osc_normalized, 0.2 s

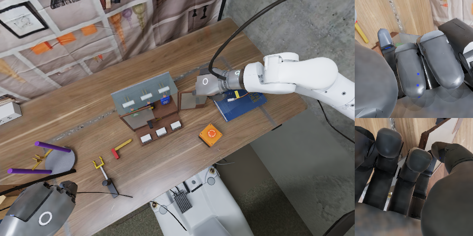R 556 -223 211, 19 -28 -94, -83 -55 0, 0, tips -37 -155 231, -40 -161 231, -11 -127 172, 11 -127 167, 23 -134 139. L 454 296 335, 61 43 -67, 57 -82 -1, 30, tips -72 145 220, -72 185 221, -32 148 128, -13 151 125, 2 166 111. Camera 351 12 776, 29 -16 -94, -47 -88 0

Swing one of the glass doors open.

[-0.041, 0.010, 0.110, 0.000, 0.000, 0.000, 1.00, 0.000, 0.000, 0.000, 0.000, 0.000, 0.000, 0.000, 0.000, 0.000, 0.000, 0.000, 0.000, 0.000, 0.000, 0.000, 0.047, -0.124, -0.101, 0.021, -0.056, -0.045, 0.32, 0.000, 0.000, 0.000, 0.000, 0.000, 0.000, 0.000, 0.000, 0.000, 0.000, 0.000, 0.000, 0.000, 0.000, 0.000]
